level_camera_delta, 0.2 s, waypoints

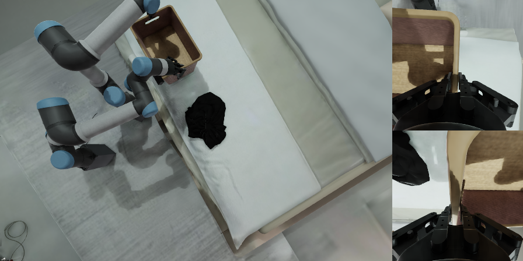R -83 927 417, 53 78 32, -51 -1 86, 16. L -268 927 731, -18 98 -11, -51 1 86, 14. Camera 1587, -1 100 8, 100 1 0

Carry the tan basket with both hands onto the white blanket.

R500498500499501501484 L500499500501500500486
